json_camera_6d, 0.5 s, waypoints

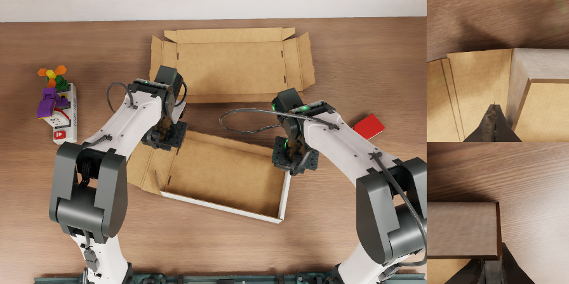R 192 64 879, 4 44 90, 97 19 -14, 9. L -117 9 897, 1 40 92, 97 22 -11, 0. Camera 886, -1 -35 -94
{"right": {"position": [0.192, 0.064, 0.879], "rotation": [0.236, -0.879, 0.415, 0.971, 0.195, -0.140], "gripper": 0.009}, "left": {"position": [-0.117, 0.009, 0.897], "rotation": [0.247, -0.889, 0.387, 0.969, 0.222, -0.107], "gripper": 0.000}}

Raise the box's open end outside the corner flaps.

{"right": {"position": [0.193, 0.064, 0.879], "rotation": [0.236, -0.879, 0.415, 0.971, 0.194, -0.140], "gripper": 0.000}, "left": {"position": [-0.142, -0.012, 0.849], "rotation": [0.254, -0.901, 0.352, 0.962, 0.197, -0.190], "gripper": 0.000}}
